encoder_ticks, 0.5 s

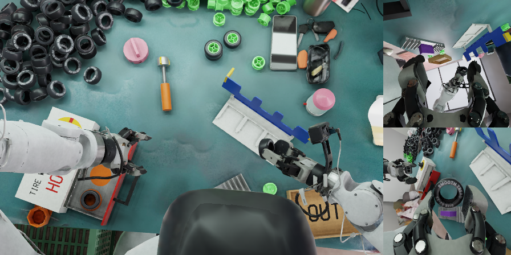R joints -88 -17 50 -113 8 -18 9, 320 -147 165, 47 81 -35, 34 -53 -78, 50. L joints 143 54 -98 -118 -137 -3 -18, 295 157 160, 10 -61 -79, 95 -18 25, 67. Camera 167 31 1299, 17 1 -99, 7 -100 0
1046,1853,2622,757,2143,1840,2147,50,3679,2658,932,703,489,2009,1843,67

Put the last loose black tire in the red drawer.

1094,1651,2620,862,2174,1764,2215,8,3784,2635,830,823,476,2026,1690,68
